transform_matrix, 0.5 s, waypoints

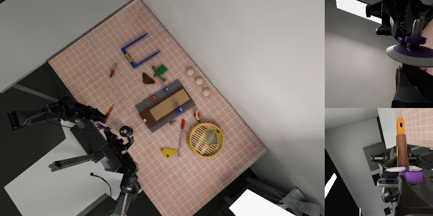R 146 19 344, -1 97 -24, -25 -23 -94, 21. L 169 89 319, 49 -87 10, -24 -24 -94, 20. Camera 341 -178 1400, 9 11 -99, 78 -63 0
right matrix: 0.968 -0.249 -0.011 0.146 -0.048 -0.233 0.971 0.019 -0.244 -0.940 -0.238 0.344; gripper: 0.021
left matrix: -0.841 -0.239 0.486 0.169 -0.434 -0.238 -0.869 0.089 0.323 -0.941 0.097 0.319; gripper: 0.020

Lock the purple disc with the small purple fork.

right matrix: 0.968 -0.251 -0.008 0.142 -0.053 -0.234 0.971 0.025 -0.246 -0.939 -0.240 0.342; gripper: 0.000
left gripper: 0.000
